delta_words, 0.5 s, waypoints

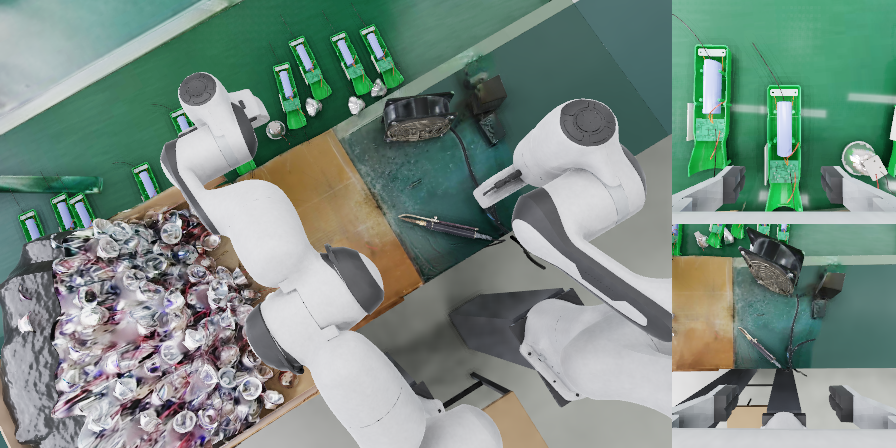R 320 951 226, 1 100 -3, 86 0 50, 78. L -254 1196 381, 1 100 0, 90 0 43, 66. Camera 1248, -1 99 15, 100 1 0

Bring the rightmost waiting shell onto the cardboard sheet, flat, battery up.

R open 1 L left 2 down 24 away 5 tipaway 0 open 1
